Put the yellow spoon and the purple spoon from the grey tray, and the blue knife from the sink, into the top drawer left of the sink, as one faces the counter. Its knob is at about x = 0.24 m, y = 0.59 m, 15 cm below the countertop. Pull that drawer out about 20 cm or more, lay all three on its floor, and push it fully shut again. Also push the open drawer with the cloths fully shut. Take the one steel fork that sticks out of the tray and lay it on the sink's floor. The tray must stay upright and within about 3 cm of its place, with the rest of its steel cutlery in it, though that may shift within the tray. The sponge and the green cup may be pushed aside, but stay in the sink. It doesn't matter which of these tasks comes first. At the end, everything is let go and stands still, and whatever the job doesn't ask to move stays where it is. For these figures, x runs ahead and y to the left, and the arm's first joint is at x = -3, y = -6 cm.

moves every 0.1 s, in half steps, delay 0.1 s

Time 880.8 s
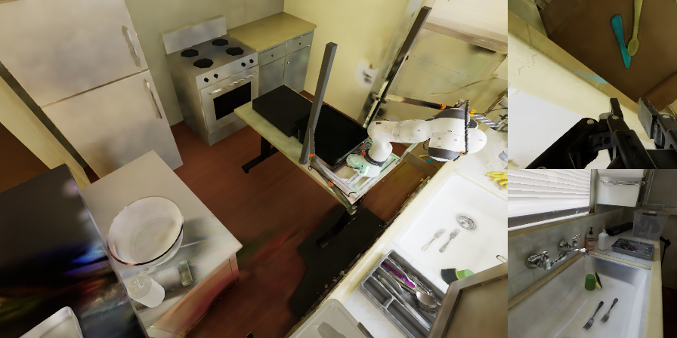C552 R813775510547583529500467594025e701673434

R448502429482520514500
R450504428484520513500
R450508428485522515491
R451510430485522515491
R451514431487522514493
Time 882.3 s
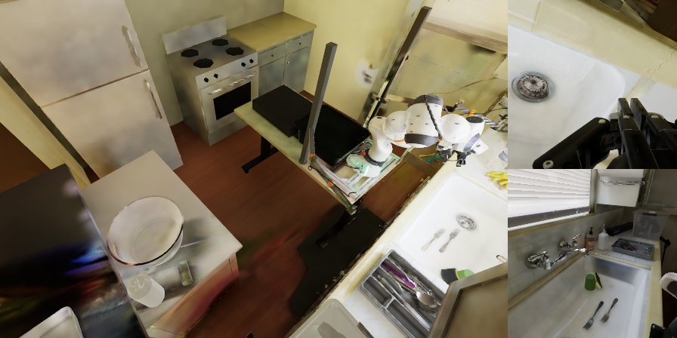C552 R799772472536593493541491591008e676663444

R470528476492516508500
R472528479492514508500
R474526479492512508500
R474526480492512506500
R474524479492512506500
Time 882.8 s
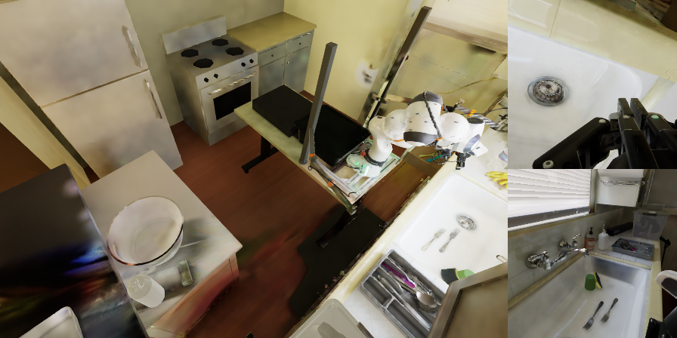C552 R797773469534593490546493589008e675663446

R474524479492512506500
R477524482492510506500
R480522489492508506500
R482520493493508503500
R482520494493506503500
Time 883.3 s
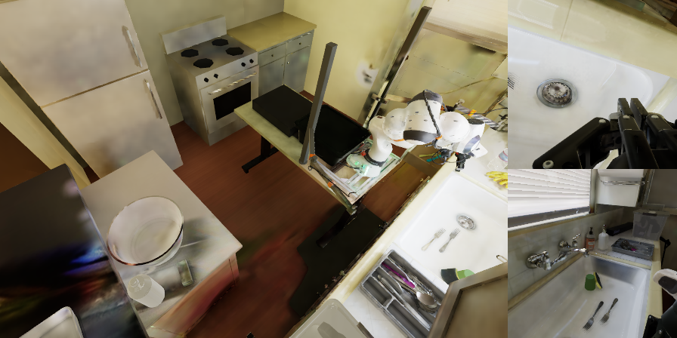C552 R796774466533594488548495588008e675662446

R483518496493506503500
R483518496493506503500
R485516495494504502500
R490512496
R495506498
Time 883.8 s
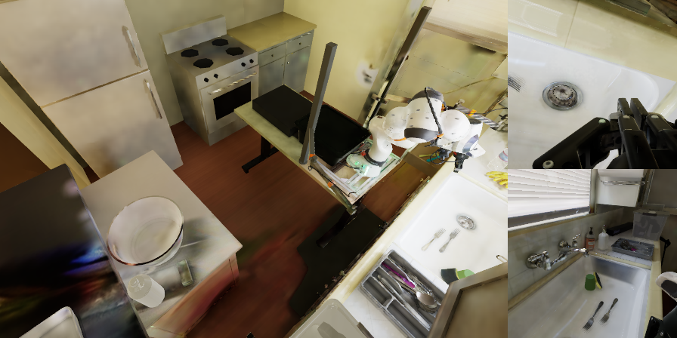C552 R794776466531594484550498586008e676660448

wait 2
R503498503
R503498503
R503498503
R503498503
R503498503
R503498503
hold
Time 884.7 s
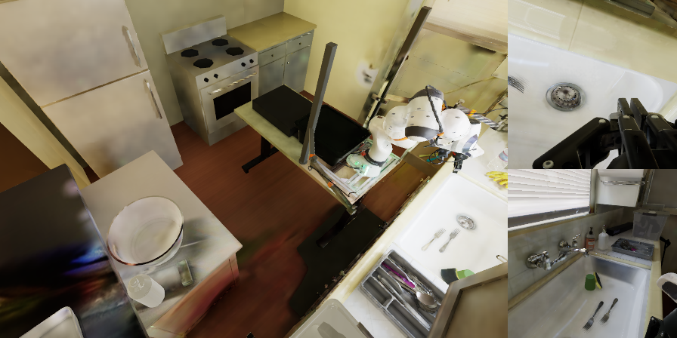C552 R794776466531594484551499586008e677660449

hold
R500500496e498502496
R503498481503502501500e497504497
R506498463e496504495
R510498437506504504500e495506493
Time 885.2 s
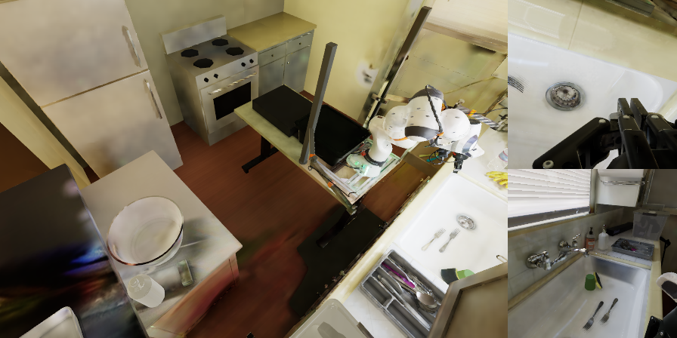C552 R794776465531594484551498586008e676660449

R512496410509504505500e495508489
R512496384511504506500e493510490
R509496362510504504500e493510488
R500498341510504504500e493510488
R489498320510506504500e491510489
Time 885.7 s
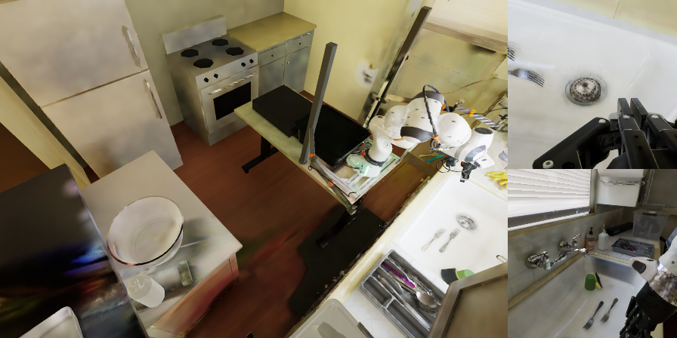C552 R795776443528595486556495583008e673662447

R475500302510506502500e492510491
R461500284509508501500e492510491
R439500269506508500500e491510493
R416500260504508498500e491508493
R392498255498510496500e490506496
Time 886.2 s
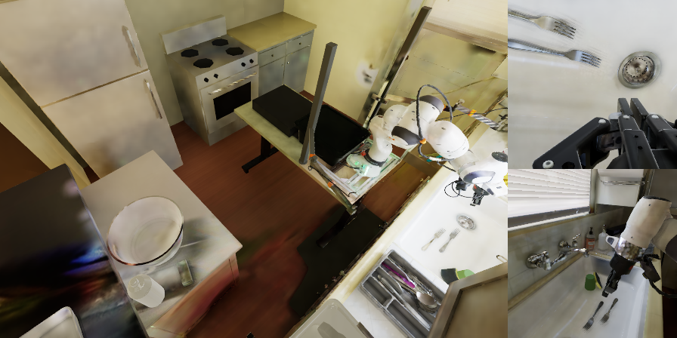C552 R785776401529595489562490578008e669665445

R368498254495510498500e491504499
R343494258491510499500e491504499
R321490267487508501500e494502500
R303484281486508502500e494500502
R289480298482508503500e495500504
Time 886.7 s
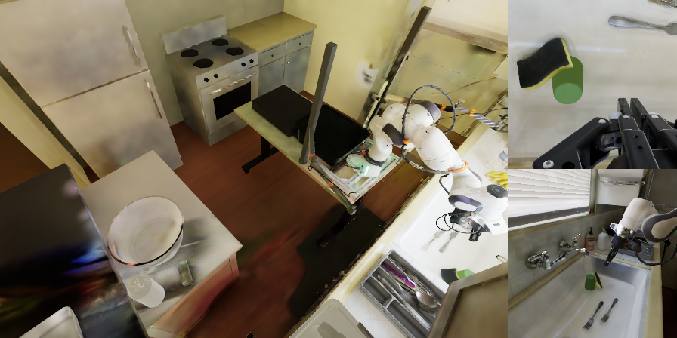C552 R756776358530594482568492573008e664667445

R282476319481508506500e495500504
R281470341482508508500e495500504
R285468365482506510500e495500504
R296464388482504510500e497500503
R316464409483504511500e499498503
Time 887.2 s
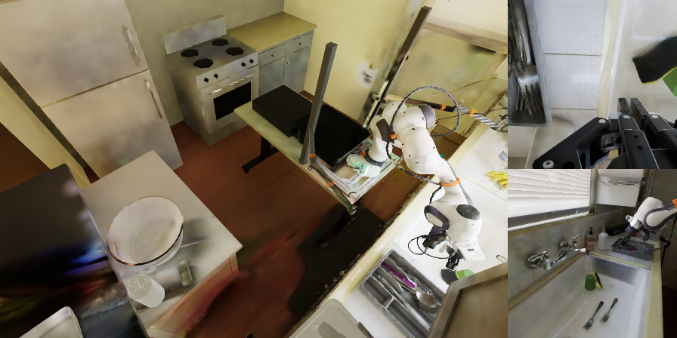C552 R710772325526591467574503567008e659668446

R340466429485502511500e501498502
R372470448489500509500e503498501
R406476464492500508500e504498498
R445484478496498506500e507498497
R483492490e511498495
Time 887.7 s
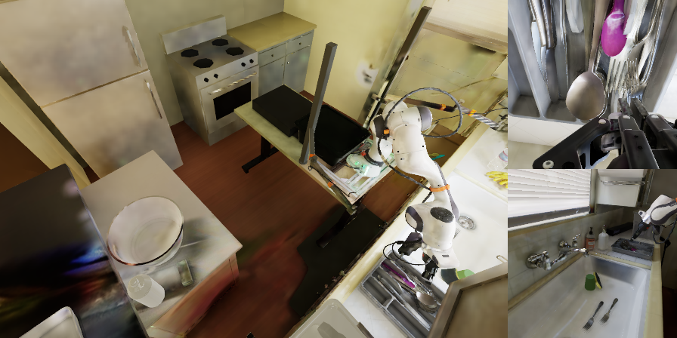C552 R678766312518588457577515562008e656669448

R506498498
R515500500
R516500502
R516502502
R513502501
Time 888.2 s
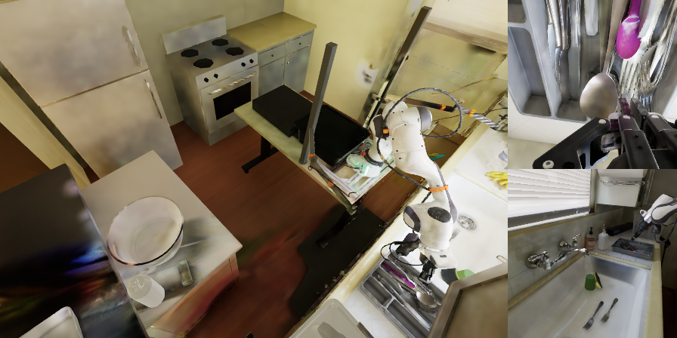C552 R676765311518588456576516563008e656669448

R510502502
R503502503
hold
R496502502
R496502502
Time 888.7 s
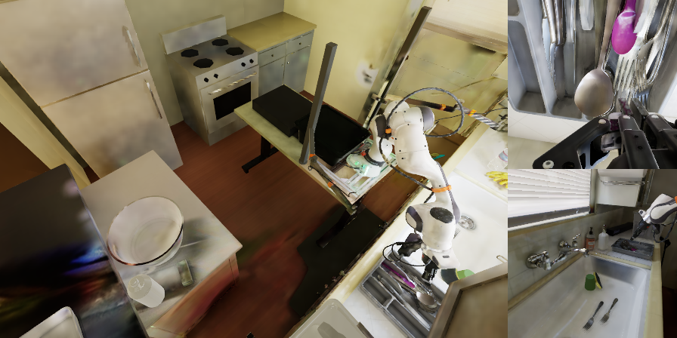C552 R678765311518588456576516564008e658668447

hold
hold
hold
hold
hold
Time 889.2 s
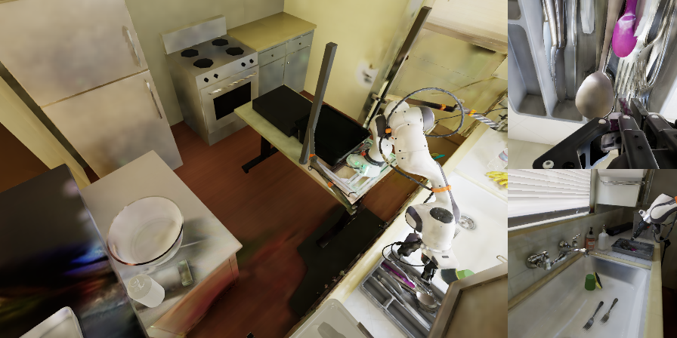C552 R677766311518589457576516564008e658668447

hold
R503518497504500505500
R502536495508500509500
R502552490512502512500
R500562485513502516500
R499548483509504511500
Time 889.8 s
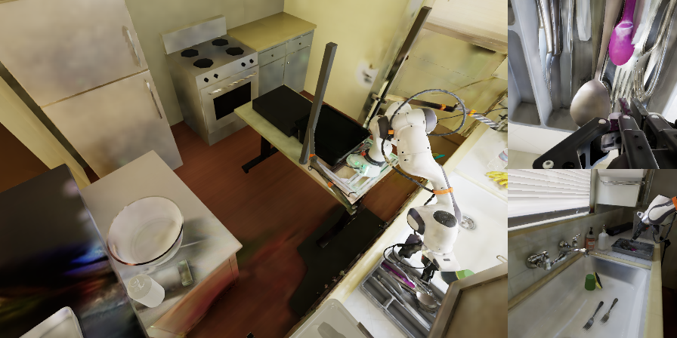C552 R678770312514591462574516565008e660669445

R497548482506504508500
R491546484503504507500
R487546486502504506500
R490544487502504504500
R492540486
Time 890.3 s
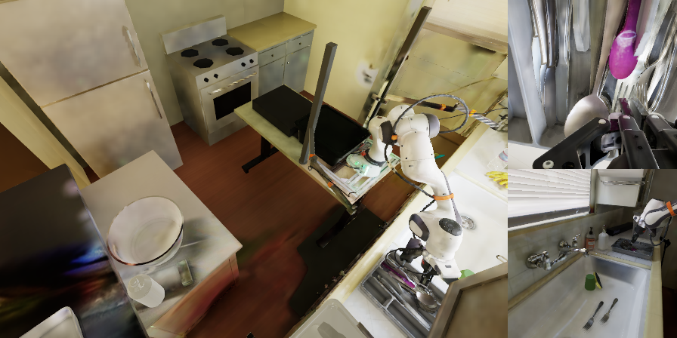C552 R678777311509594466573517566008e663672440

R494536485
R495528487
R496526486
R496526486
R495528487
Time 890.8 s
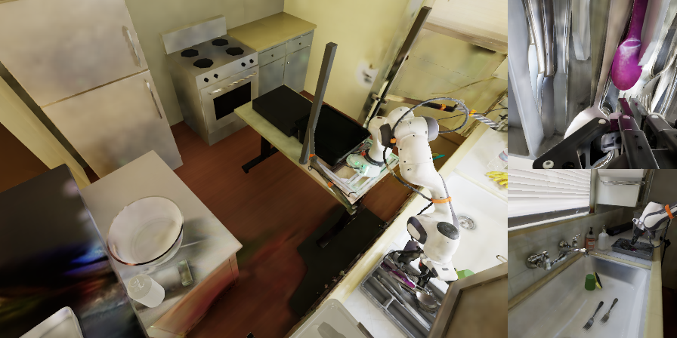C552 R677781311509594467573516566008e662674438

R497526488
R497522488
R499518487
R499514487
R499512487496504500500
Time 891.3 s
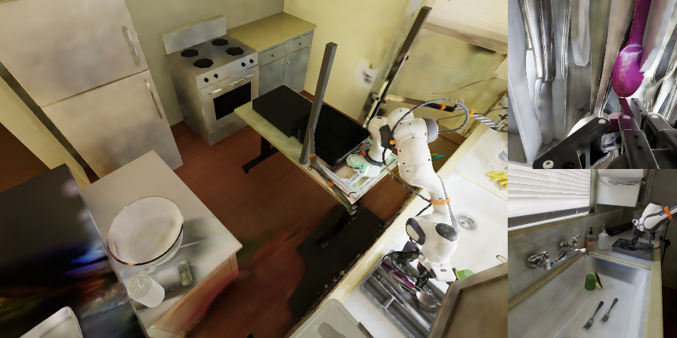C552 R676783311509594468573516566008e662675438

R501510487
R502508488
R501504493
hold
hold
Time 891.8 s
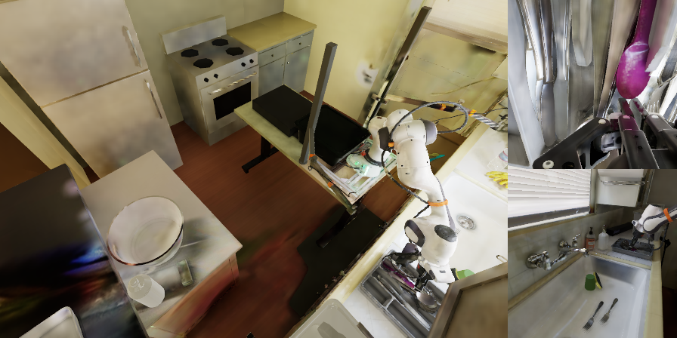C552 R677785309509594466574517565008e661677437

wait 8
R497498508
R492498512
R487498516
R485500521
R485500521
R485500526
R484498529
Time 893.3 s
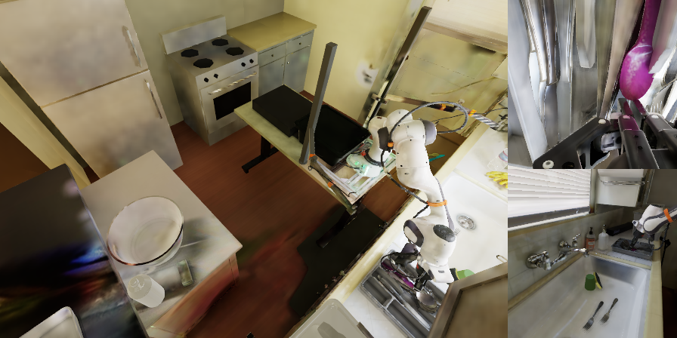C552 R675784309508594466575517564008e661677437

R486498528
R486498528
R488500527
R488502529
R488502529
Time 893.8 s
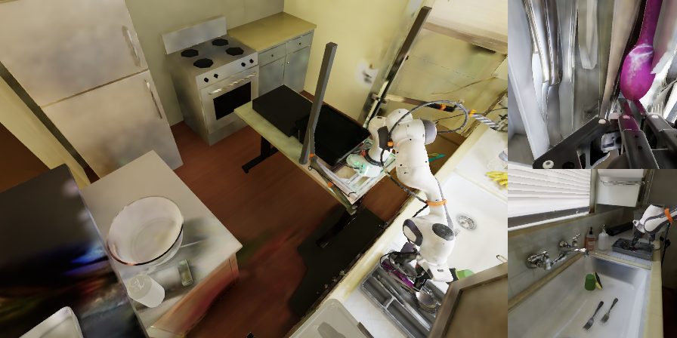C552 R675784309508593465575518564008e660677437

R488502529
R488504527
R490504522
R494504516
R496504510
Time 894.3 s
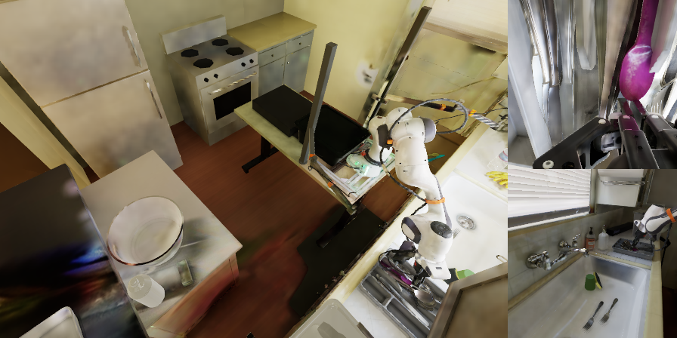C552 R674784311508593465575518564008e660675439

R496504506
R494504507
R493504505
R493504505
R493504505
R493504505
R493504505
R493504505
R493504505
R493504505
R492492506498502496505
R491480508494504492505
R486470508493506488500
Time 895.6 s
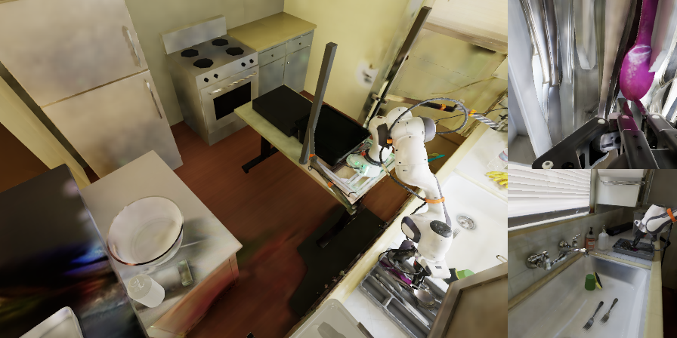C552 R674783312509593464575518564014e659674440

R487466510494506485500
R481466506494508485500
R476468504496510484500
R470478495496512486500
R467486490497514488500
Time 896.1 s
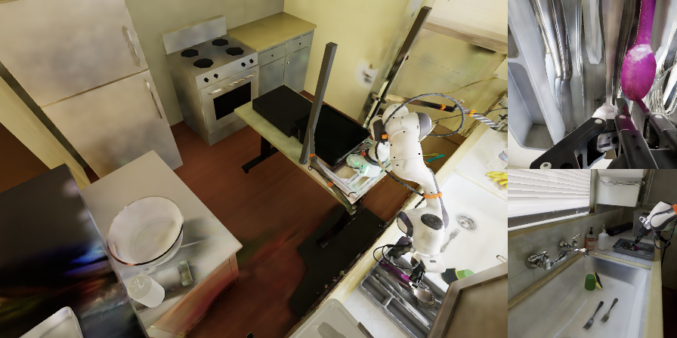C552 R670776312516590459580513559014e655672444

R465498484498516490500
R464506481500518489500
R465514478501518491500
R463524474502520490500
R469534472503518492500
